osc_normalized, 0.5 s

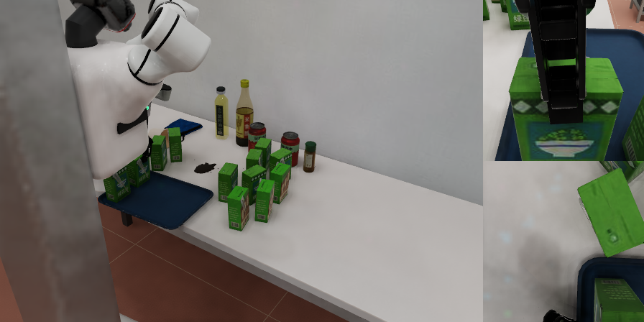R 241 118 103, -9 13 -99, 0 -99 -13, 44. L 196 149 15, 0 -72 -69, -100 1 0, 0. Camera -659 -744 788, 75 42 -51, 49 -87 0

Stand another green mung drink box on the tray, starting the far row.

[0.003, -0.009, 0.219, 0.000, 0.002, -0.002, -0.45, 0.000, 0.000, 0.000, 0.000, 0.000, 0.000, 1.00]
